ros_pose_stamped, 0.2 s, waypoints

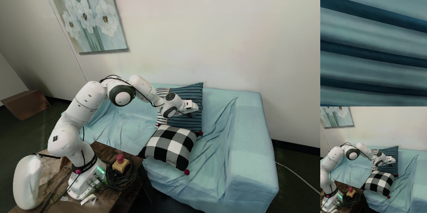R 674 -421 188, 54 -22 -81, 14 -93 35, 0. Camera -188 -682 884, 71 45 -53, 45 -88 -15
pose: {position: {x: 0.6737, y: -0.4212, z: 0.1877}, orientation: {x: 0.945, y: 0.117, z: 0.266, w: 0.151}}
gripper: {position: 0.0000}

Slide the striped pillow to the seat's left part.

pose: {position: {x: 0.6805, y: -0.3888, z: 0.1847}, orientation: {x: 0.945, y: 0.120, z: 0.269, w: 0.143}}
